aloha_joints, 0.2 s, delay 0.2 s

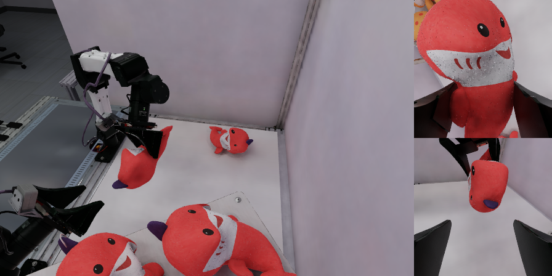R joints 19 36 20 30 -44 0, 208 -110 271, 44 88 18, 87 -47 16, 90. L joints -28 98 109 -80 36 99, 297 67 265, -1 -66 -76, -73 52 -44, 73. Camera 561 -398 807, -12 71 -69, 99 17 0
[-0.492, 1.706, 1.908, -1.396, 0.620, 1.721, 0.80, 0.330, 0.635, 0.355, 0.531, -0.761, 0.003, 1.00]

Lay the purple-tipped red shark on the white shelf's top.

[-0.496, 1.680, 1.898, -1.385, 0.698, 1.721, 0.36, 0.330, 0.635, 0.355, 0.531, -0.761, 0.003, 1.00]
